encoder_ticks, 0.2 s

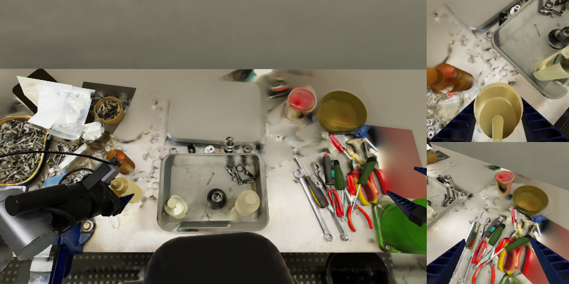R joints 83 -74 -66 -96 17 -61 2, 247 -510 235, 70 42 -58, 51 -86 -1, 103. L joints 0 71 16 -143 82 76 90, 302 216 143, 38 -42 -83, -74 -67 0, 59. Camera 145 -24 866, 36 -3 -93, -8 -100 0
2997,1208,1300,961,2243,1355,2072,103,2053,2851,2229,423,2980,2915,3073,59

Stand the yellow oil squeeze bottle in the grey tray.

2997,1208,1300,961,2243,1355,2072,103,2039,2866,2251,421,3007,2928,3061,18
